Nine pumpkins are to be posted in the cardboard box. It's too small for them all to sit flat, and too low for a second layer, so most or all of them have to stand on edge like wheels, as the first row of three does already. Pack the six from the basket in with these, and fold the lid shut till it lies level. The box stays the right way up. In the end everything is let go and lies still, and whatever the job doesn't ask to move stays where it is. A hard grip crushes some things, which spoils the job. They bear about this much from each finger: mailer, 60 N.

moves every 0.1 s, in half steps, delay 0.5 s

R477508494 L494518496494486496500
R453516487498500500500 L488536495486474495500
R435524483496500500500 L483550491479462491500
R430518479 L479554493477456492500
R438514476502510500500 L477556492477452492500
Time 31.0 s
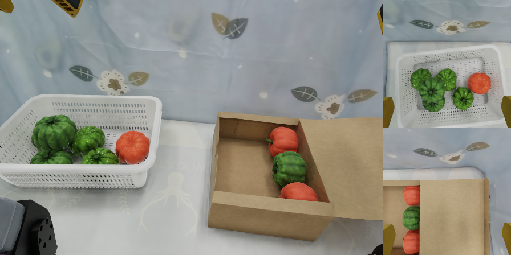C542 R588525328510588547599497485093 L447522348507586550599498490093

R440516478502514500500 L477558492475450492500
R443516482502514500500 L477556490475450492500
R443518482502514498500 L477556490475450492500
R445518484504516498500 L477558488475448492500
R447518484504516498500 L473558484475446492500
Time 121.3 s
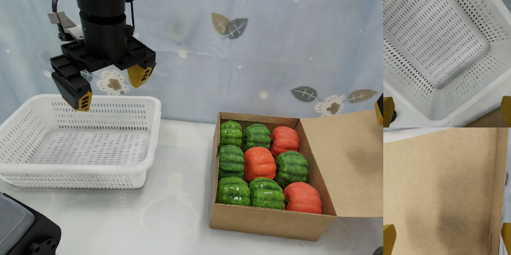C542 R600559321491594532598514486091 L468554335483597516566499575092

R467482486495504518500
R469484484493504517500
R473486484493502515500
R477492484493502513500
R483498485495502508500
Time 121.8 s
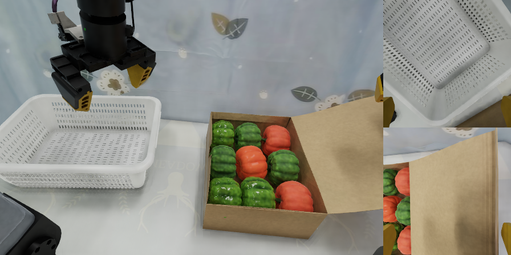C542 R594551323480587545595528488092 L468554335483597516566499575092

R489502489494500504500
R493502492
R498504496
R502504500
R504504502
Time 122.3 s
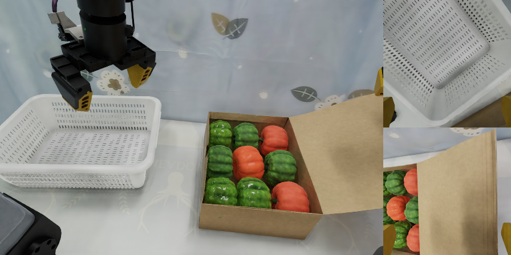C542 R591549323476586545593533486092 L468554335483597516566499575092

R504504502
R504504502
R504504502
R504504502
R504504502
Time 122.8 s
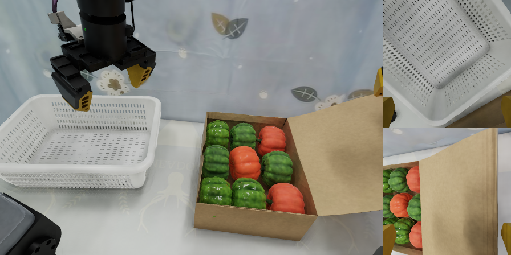C542 R590549321474586543592536485092 L468554335483597516566499575092

R504502502
R504502502
R506506498492496497500
R510508495484494497500
R512520493478490496500
R512534493475490494500
R507542491481490493500
R506540494488492495500
R506538494492494497500
R502538498494494498500
R500536502496496498500
R498532506
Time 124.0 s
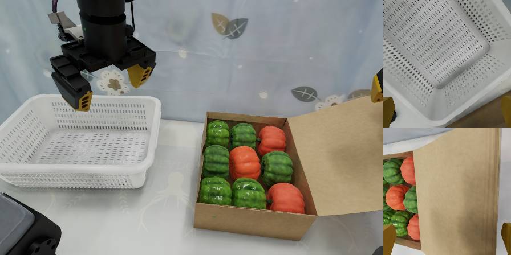C542 R590552320472590532592534484092 L468554335483597516566499575092

R501532508502498498500
R505526512
R505520514506500496500
R501516516508500495500
R503514516508500495500
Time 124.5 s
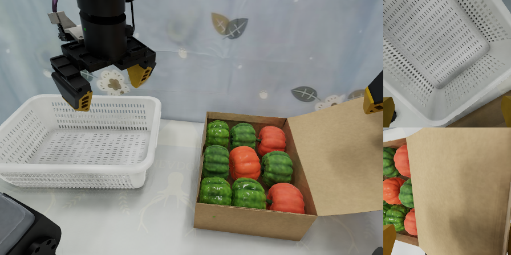C542 R588556318470592526592535484092 L468554335483597516566499575092

R507510514508502495500
R509506515508504495500
R509506513508504495500
R509506513508502495500
R509506513508502495500
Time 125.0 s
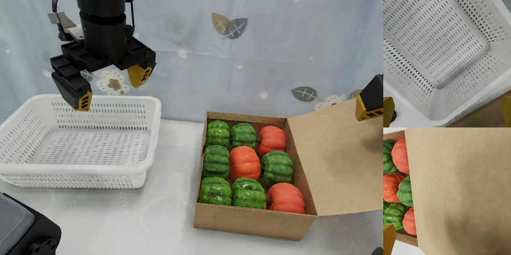C542 R586559318468592523592536486092 L468554335483597516566499575092

R509504511508502495500
R507502510506502498500
R504498506
R502496502
hold
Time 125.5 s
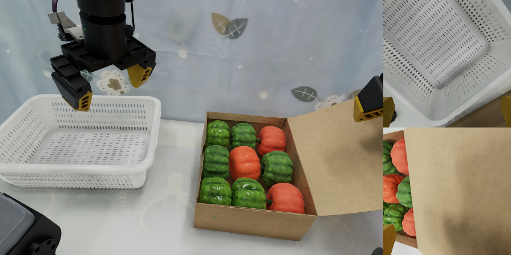C542 R586559319469592524592535485092 L468554335483597516566499575093

hold
hold
hold
hold
R492490505504502502500
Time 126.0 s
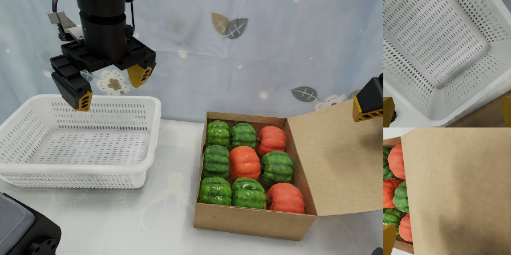C542 R587560320470592526593534486092 L468554335483597516566499575093

R487478511508502503500
R477458514515506507500
R469442514521508509500
R455428517523508510500
R443416518525510512500
R449426518521508513500
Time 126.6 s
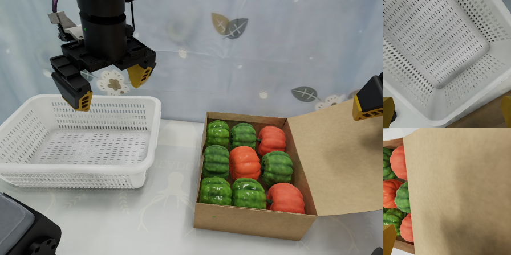C542 R587559320470591528593535486092 L468554335483597516566499575093

R443428516515508513500
R439432516511508513500
R435432517509506511500
R428436507507506510500
R424444499504506506500
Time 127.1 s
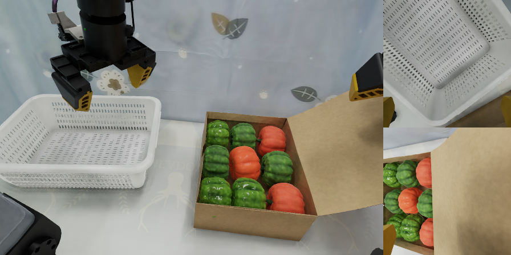C542 R580550322468586540591540486092 L468554335483597516566499575093

R419448496502506504500
R450460500502510500500
R455468513504512496500
R450478524504514494500
R432478531508510493500
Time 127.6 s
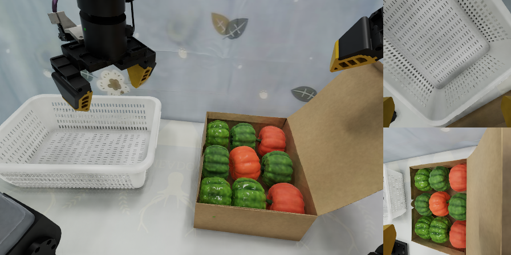C542 R566540323463581545587547488092 L468554335483597516566499575093

R454478533510514495500
R459486539512518495500
R453496541512518493500
R433504541512512493500
R451508540510514495500
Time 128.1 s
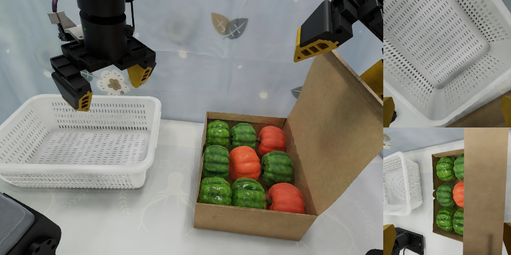C542 R550536320459582541587549489092 L468554335483597516566499575093

R457520545509516491500
R453534549509516487500
R437546547509514485500
R453536545509514487500
R459538549511516487500
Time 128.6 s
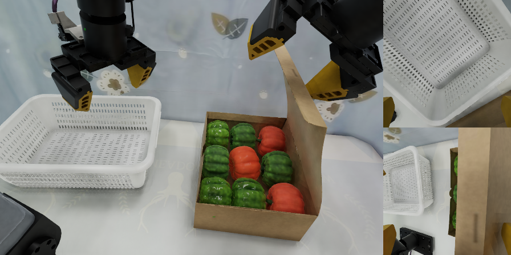C542 R536536320459582541587548490092 L468554335483597516566499575093

R459544549513516487500
R449558546511512485500
R449568544511510483500
R453570545511512485500
R465556543513512487500
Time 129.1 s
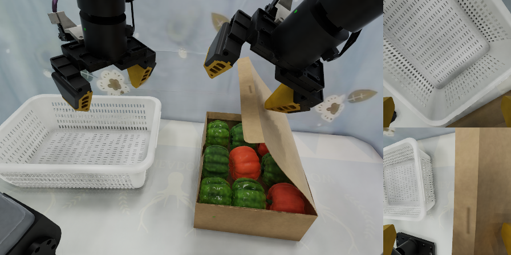C542 R525544322464584540589543488092 L468554335483597516566499575093

R469558540513510489500
R471564540515510489500
R477566536513508491500
R480560533514508493500
R486544533514508497500
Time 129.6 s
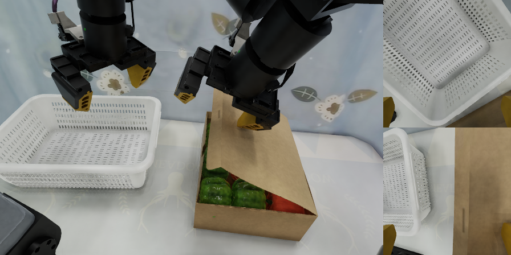C542 R516557324472588539593535487092 L468554335483597516566499575093

R488532533516508497500
R490526531514506497500
R494524529514506497500
R496518526512506495500
R498514524512504495500
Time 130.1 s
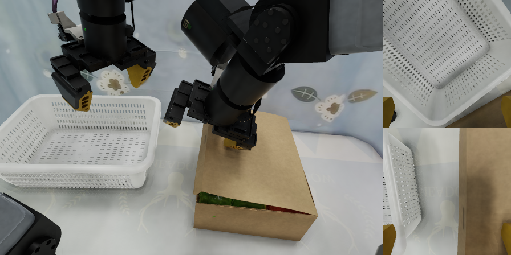C542 R512569325477589539594531486092 L468554335483597516566499575093

R498508524510504495500
R498506522510504493500
R503478520510504493500
R507448520510504493500
R525426518510504493500
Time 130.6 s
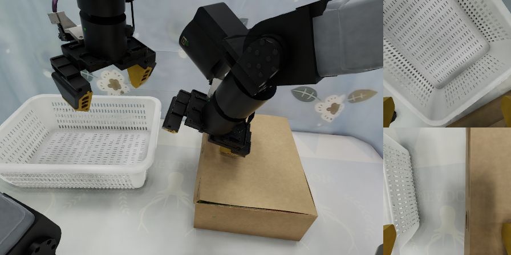C542 R511573326476588541593532485092 L468554335483597516566499575093

R543408515510504493500
R561406508510504493500
R555432506505502492500
R560446500503500492500 L512504497500510500493
R570456495501498490500 L524508494500520500493
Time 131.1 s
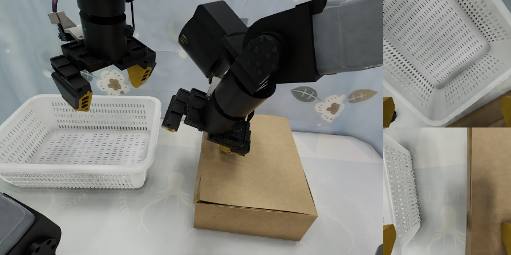C542 R511572326476588541593533486092 L468554335483597516566499575093

R584448494503498492500 L534510494500530500486
R566450497505496492500 L528510494498526500489
R566454495506494494500 L526510494498526500486
R572464495503492492500 L530512494498528500486
R590468494503494492500 L535516491498532500486
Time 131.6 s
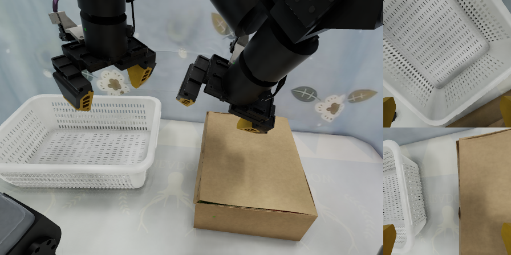C542 R519559327476587544593534483092 L469554335484597517567498574088

R570470493503492492500 L529514492498528500492
R567472489504490494500 L530514494498528500486
R569474489504488494500 L532514494498530500486
R586468492504490494500 L538518493498534500486
R566470491506490494500 L530518494498528500493
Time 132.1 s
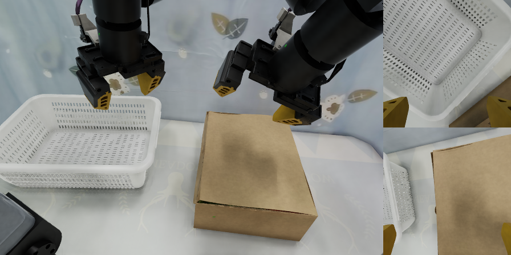C542 R533553326478587545592534481092 L475555335486597520578498562064

R532474494506486494500 L538522493496534500486
R508480495504486494500 L549526490496542498486
R502482500504488494500 L561536488496550498486
R502482504506492494500 L561542488498550498486
R504482506506494496500 L548536493498540498486
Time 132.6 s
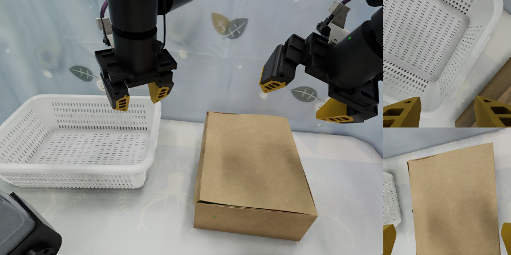C542 R550550324479587545592533478092 L481557334490597522588499547042

R505482508506496496500 L538534495498532498488
R505484508506496496500 L532530498500524498491
R504492506 L530532496500522498493
R504500502 L526528496498518498500
R504504502 L522524498498516498500
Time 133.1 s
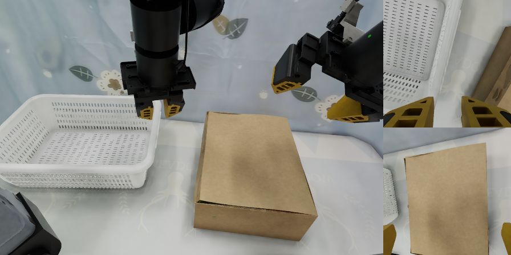C542 R552549322478587544593533483092 L490562332495597523597500523017

R504504502 L520522499498514496500
R504502502 L518524495498514498500
R504502502 L518524493498514498500
L518522495498512498500
L514516495498510498500
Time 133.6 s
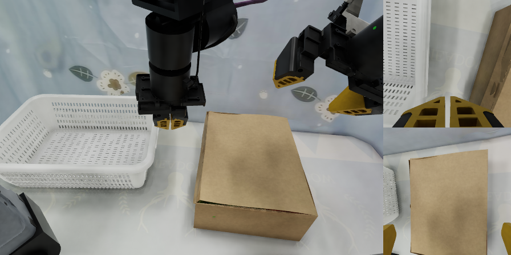C542 R552546323477586546594532486092 L495566332497597524600500510000

L510512497498506498500
L508510495498506498500
L506510496
L506508496
L504508496
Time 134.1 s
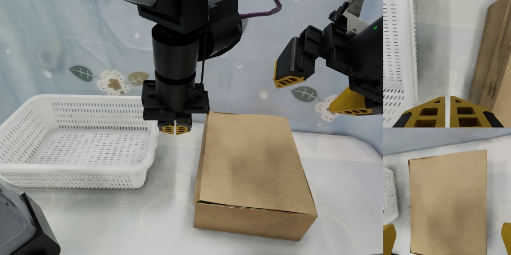C542 R552546323478586546594532486092 L497569332499597524600500504000

L504508496
L502506496
L502502498
hold
hold
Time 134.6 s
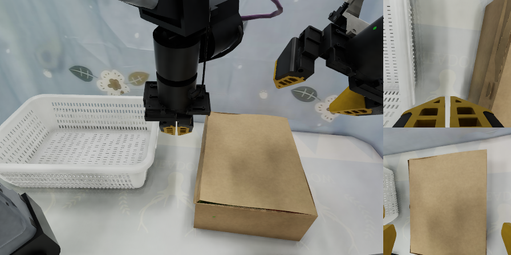C542 R552547323478586545594532486092 L498570332500597524600499502000

hold
L502530504500508500500
L507560508500516500500
L509584509498524500500
L519582513500522498500
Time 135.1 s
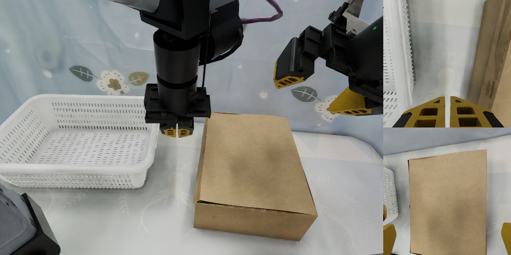C542 R552547323478586545594532486092 L498570331501597523600499500000

L531570518506516494500
L543540517507510491500
L549518513508504493500
L551500508506502494500
L551492508506498494500
L543484515508494493500
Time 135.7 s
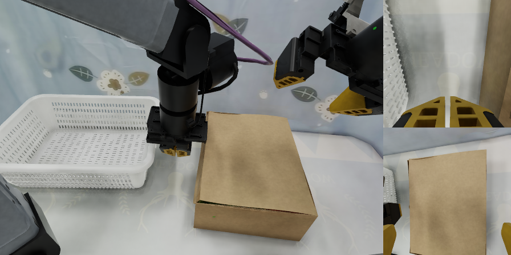C542 R552547323478586545594532486092 L498584330500598519599502490000

L537480515507494491500
L527480516508494493500
L521482517506494494500
L501470518506494494500
L481460519506496494500
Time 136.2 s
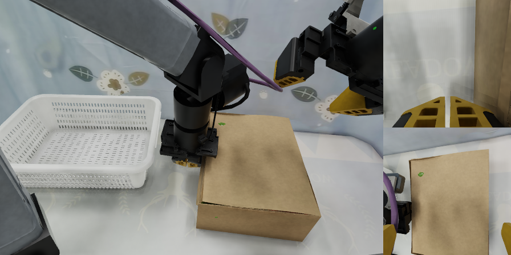C542 R552547323478586545594532486092 L504590330501598519599502485000

L473414520506496494500
L471368520508496493500
L457336517506496496540
L443330512504498498540
L418342500498498502540
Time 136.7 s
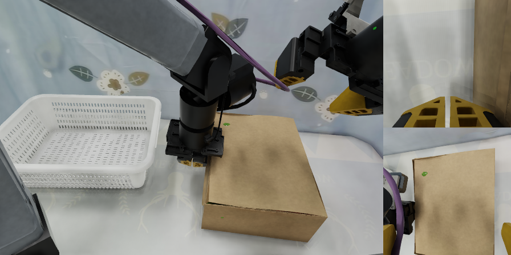C542 R552547323478586545594532486092 L506590330502598520599501485000

L405352491494498506540
L427396483492500507540
L448438480492500507528
L466474474492502507512
L475482482
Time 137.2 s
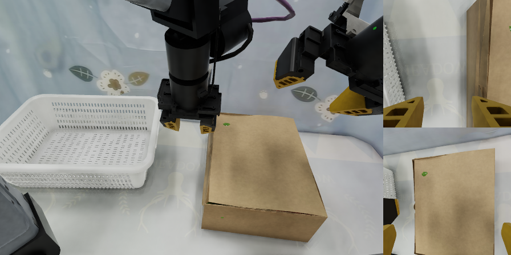C542 R552547323478586545594532486092 L503567336507596525599496486042

L481480489
L483478493
L488478497
L492480501504496496500
L496486500
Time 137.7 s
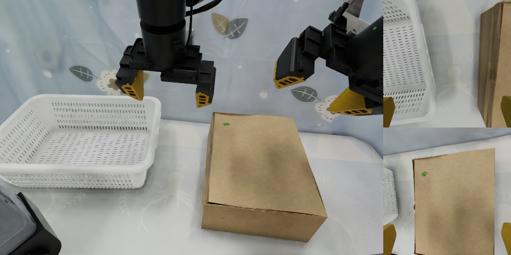C542 R552547323478586545594532486092 L495554335504597523599499485092

L500494500
hold
hold
L502502504
hold
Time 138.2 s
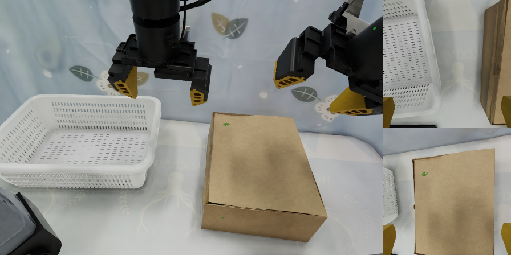C542 R552547323478586545594532486092 L493552334503597522599500486092

hold
hold
hold
hold
hold
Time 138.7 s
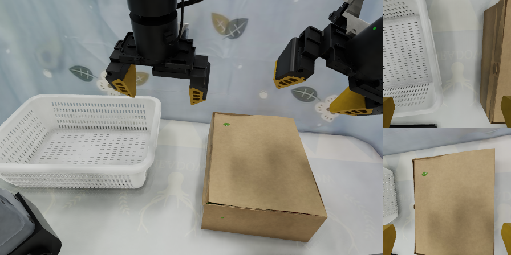C542 R552547323478586545594532486092 L492552334504597523599499486092

hold
hold
hold
hold
hold
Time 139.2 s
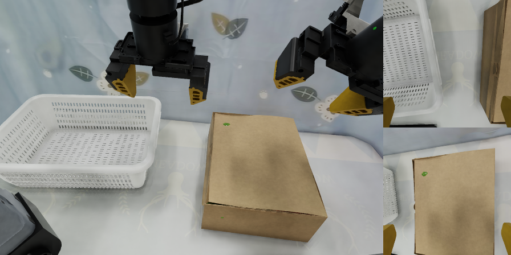C542 R552547323478586545594532486092 L492552334504597523599499486092

hold
hold
hold
hold
hold
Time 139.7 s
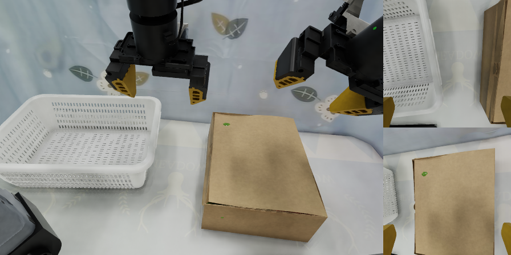C542 R552547323478586545594532486092 L492552334504597523599499486092

done
